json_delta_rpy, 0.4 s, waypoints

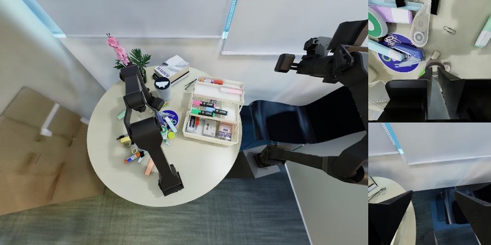R 328 -360 285, 71 -27 -64, -38 -93 -2, 86. L 419 273 75, 9 -7 -99, 67 74 1, 12. Camera 12 182 652, 41 -10 -91, -23 -97 1

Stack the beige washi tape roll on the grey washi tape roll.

{"right": {"position": {"x": 0.0, "y": 0.0, "z": 0.2}}, "left": {"position": {"x": 49.2, "y": 6.4, "z": -9.4}, "rotation": {"roll": 0.0, "pitch": 0.0, "yaw": -1.7}, "grip": 0.25}}
